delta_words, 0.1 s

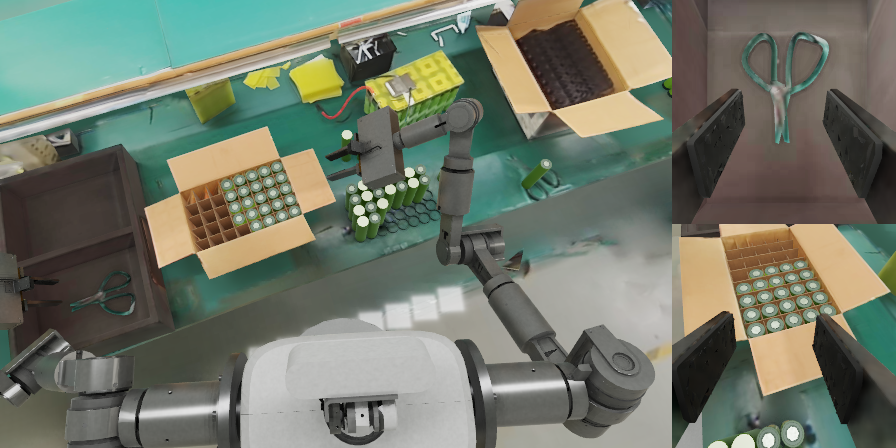R -10 916 474, -81 59 -5, -5 1 100, 46. L -699 1049 199, 39 91 14, 34 0 -94, 47. Camera 1234, 0 94 34, 100 0 0

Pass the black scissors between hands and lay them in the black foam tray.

done
